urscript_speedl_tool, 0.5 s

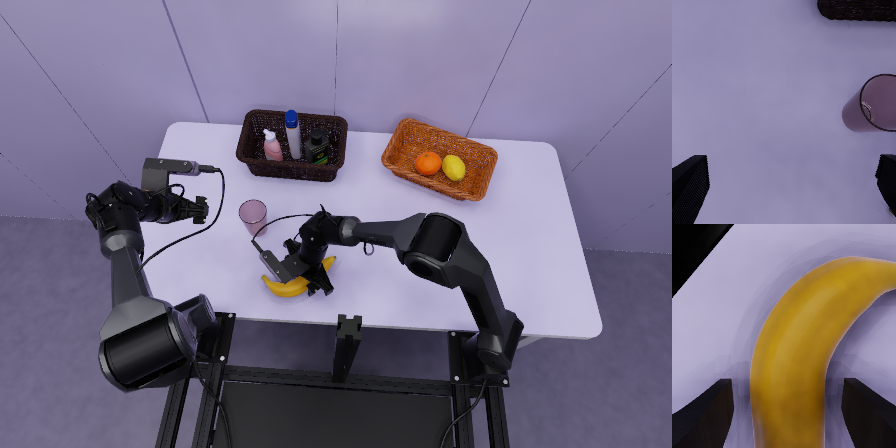R -57 926 334, -16 97 -17, -64 2 77, 62. L -314 739 430, 5 87 48, 100 0 -9, 99. Camera 953, 2 88 47, 100 -2 0

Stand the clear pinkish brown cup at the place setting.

speedl(in_tool([-0.101, -0.023, -0.106, -0.12, 0.04, 0.52]), a=5) # right
rq_move(97) # right
speedl(in_tool([0.010, 0.115, 0.078, -0.25, -0.07, 0.47]), a=5) # left
rq_move(0) # left
